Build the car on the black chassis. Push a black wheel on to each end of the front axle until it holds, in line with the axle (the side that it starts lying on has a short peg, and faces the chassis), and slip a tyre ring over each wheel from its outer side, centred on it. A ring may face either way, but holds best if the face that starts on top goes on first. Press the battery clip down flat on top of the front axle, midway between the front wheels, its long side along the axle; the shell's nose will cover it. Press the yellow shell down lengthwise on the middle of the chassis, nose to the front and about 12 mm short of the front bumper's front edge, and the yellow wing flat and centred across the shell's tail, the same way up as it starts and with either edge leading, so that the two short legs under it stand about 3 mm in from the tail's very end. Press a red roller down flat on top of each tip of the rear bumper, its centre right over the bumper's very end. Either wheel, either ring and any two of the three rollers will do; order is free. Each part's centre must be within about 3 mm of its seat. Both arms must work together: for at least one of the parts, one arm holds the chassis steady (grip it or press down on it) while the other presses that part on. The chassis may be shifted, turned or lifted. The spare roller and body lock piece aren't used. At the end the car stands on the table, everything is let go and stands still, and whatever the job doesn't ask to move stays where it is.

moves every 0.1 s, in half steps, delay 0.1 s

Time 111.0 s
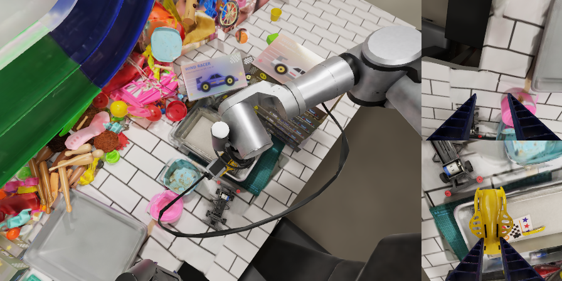C570 R515665294500600500429500570027e571572308 L465660215499600498407499538051e459578150

R482506428500478500490
R490504456500488500490
R489504455500488500490
R485506442501484501490
R482508428500478500490
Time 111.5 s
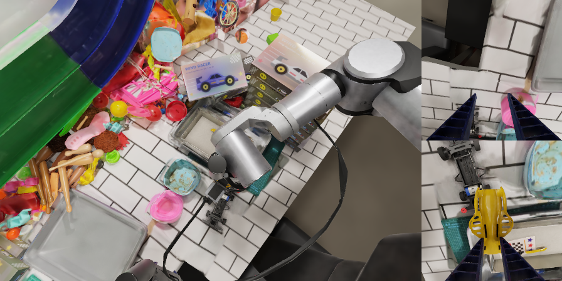C570 R511667278499600499419500558027e564575304 L465660215499600498407499538051e459578150

R490504456501486499490
R490510462501488501490
R489516460501486501490
R490518453499486499490
R493516467500490500490
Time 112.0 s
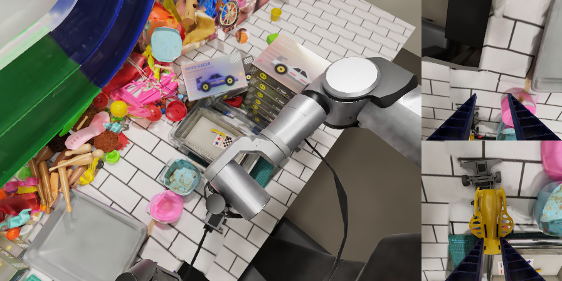C570 R509671265500600500411500546027e557578299 L465660215499600498407499538051e459578150

R493512476500492500490
R496510482500494500490
R499512490500496500490
R500514497500496500490
R500514497
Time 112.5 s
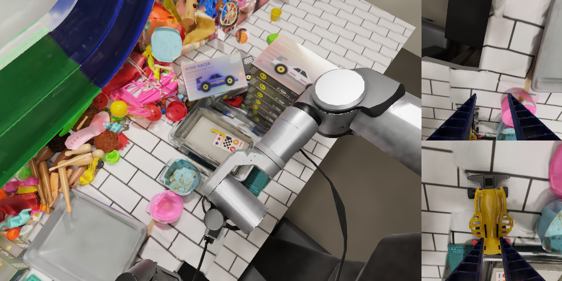C570 R507674261499600500409499541027e554581296 L465660215499600498407499538051e459578150

R500512497500496500490
R500512497
R499512499501496499490
R500512497
R500506500
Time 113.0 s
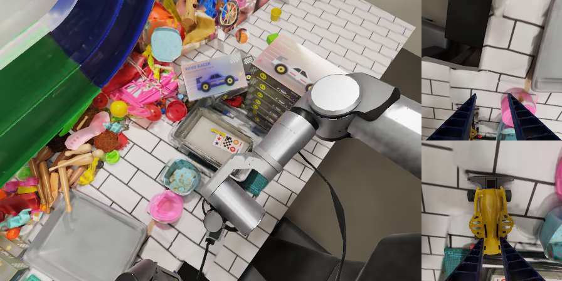C570 R507677261500600500408500539027e554583294 L465660215499600498407499538051e459578150

hold
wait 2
R500510497499504501490
R500518494499508501490
R501514496500506500490
R500512497
